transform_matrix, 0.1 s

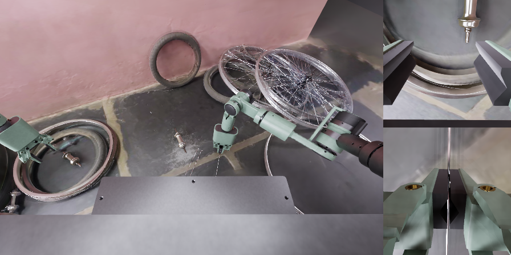R 539 -140 39, 1 0 -100, -23 -97 0, 1. L 448 619 187, -5 -7 -100, 84 -54 0, 51. Base. Camera 108 1 877, 56 1 -83, 0 -100 -1
right matrix: 0.973 -0.232 0.008 0.539 -0.232 -0.973 0.001 -0.140 0.007 -0.003 -1.000 0.039; gripper: 0.001
left matrix: 0.542 0.839 -0.048 0.448 0.836 -0.544 -0.069 0.619 -0.084 -0.003 -0.996 0.187; gripper: 0.051
base: 0.000 0.000 0.000

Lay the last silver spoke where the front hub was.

right matrix: 0.956 -0.292 0.009 0.504 -0.292 -0.956 -0.001 -0.096 0.008 -0.002 -1.000 0.039; gripper: 0.000
left matrix: 0.542 0.839 -0.048 0.448 0.836 -0.544 -0.069 0.619 -0.083 -0.003 -0.997 0.187; gripper: 0.052
base: 0.000 0.000 0.001
